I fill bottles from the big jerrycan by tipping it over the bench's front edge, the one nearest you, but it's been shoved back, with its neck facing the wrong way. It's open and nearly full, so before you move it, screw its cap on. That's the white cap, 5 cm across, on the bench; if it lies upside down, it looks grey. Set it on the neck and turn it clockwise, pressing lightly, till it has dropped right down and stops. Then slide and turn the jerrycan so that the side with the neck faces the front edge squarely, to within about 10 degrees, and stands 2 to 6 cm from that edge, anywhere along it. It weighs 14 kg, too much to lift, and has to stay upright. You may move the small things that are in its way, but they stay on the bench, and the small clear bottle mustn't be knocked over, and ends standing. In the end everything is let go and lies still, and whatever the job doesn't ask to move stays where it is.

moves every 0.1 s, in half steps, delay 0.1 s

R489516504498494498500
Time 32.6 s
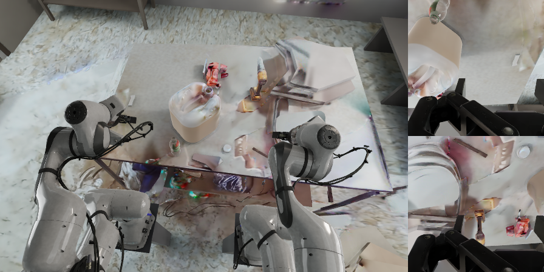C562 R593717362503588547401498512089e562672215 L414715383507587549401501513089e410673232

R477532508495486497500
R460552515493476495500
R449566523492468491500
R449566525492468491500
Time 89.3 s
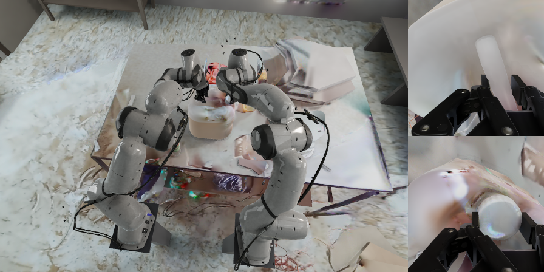C562 R544769450500600498534498406055e570674338 L507773454526596495545492589035e451677349

R576504396482524487490 L641498470503546483490e537546514
R577500390482528487490 L643498470503550483490
R575498392481524485490 L645500469503554483490e539550516
R575502392479522485490 L643504470503552483490e539552518
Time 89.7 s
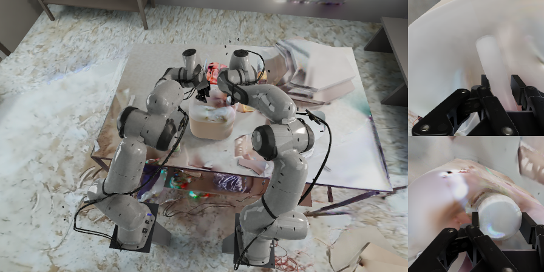C562 R545769449499600498529499404055e571672336 L509773455527596495546492589034e451678349

R572506397479518485490 L643506468505554483467e541552517
R572504399479518485490 L641506470505554483467e541552517
R569508395479520485490 L644510466503554483466e541554517
R569506395479520485490 L645512467503552483490
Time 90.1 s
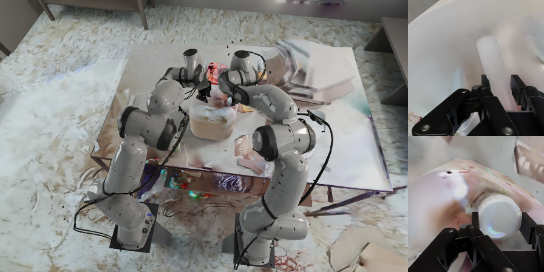C562 R546769448499600498525498403055e571671335 L511773455527596494550491586035e451678350

R565508390480522487490 L646516465503546483465
R561510392482520487490e508454450 L640516464501540484465e539550514
R561508392482518487490 L638516465501540484465
R559510395480516487490 L638516463501540484490e538548512
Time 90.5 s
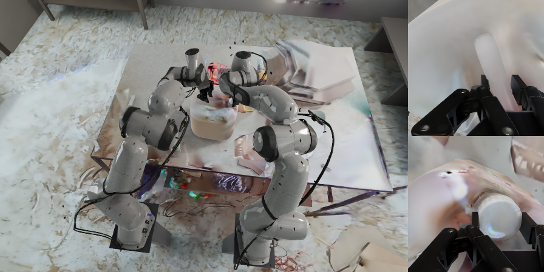C562 R547769447499600498521499402055e571670334 L512773455527596494555490583035e452680351

R560512384478520488490 L644518464503544483490
R552514390480516487490 L638522463501536484490
R548512386480518487490 L637516459499540484490e538550512
R548512386480518487490 L635516459499540484490
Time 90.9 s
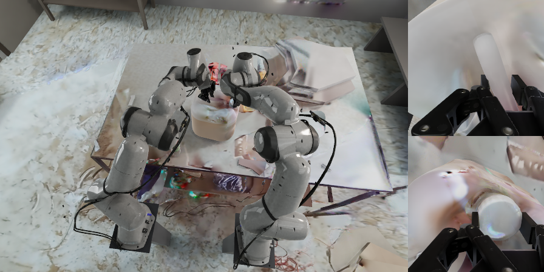C562 R549769445499600498515498401055e572668333 L515773455527596493561488578036e452681352

R545516383480520489490 L638520454499542484490
R543514385480518489490e502456449 L634516455499540484490e538548510
R543514385480518489490 L632516455499540484490
R538514378480520489490 L636510453499540482490e538546508
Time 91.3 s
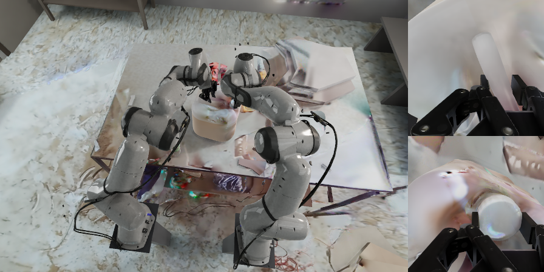C562 R550769444499600498512498401055e572667332 L516773455527596492564488576036e453682352

R535512368478526491490e500448439 L640508450499546482490e540550509
R535512368478526490490 L638508450499542482490
R532510375478520491490 L632504451499536482490e537542506
R527512372478522491490 L633504447499542482490e539544506
